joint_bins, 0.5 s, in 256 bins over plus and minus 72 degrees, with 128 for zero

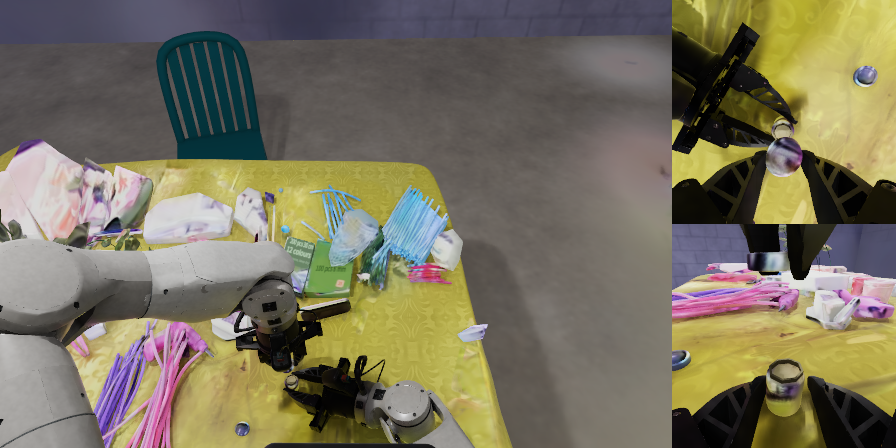R joints -82 -82 61 -77 -1 0 41, 408 118 13, 35 90 -27, 93 -36 0, 34. L joints -23 -60 45 -97 -4 -19 -53, 411 124 105, 0 0 -100, -22 98 0, 26. Camera -37 -5 918, 70 4 -71, 3 -100 -3

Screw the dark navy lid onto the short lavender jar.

128 128 128 128 128 129 128 0 128 128 128 128 128 128 128 0
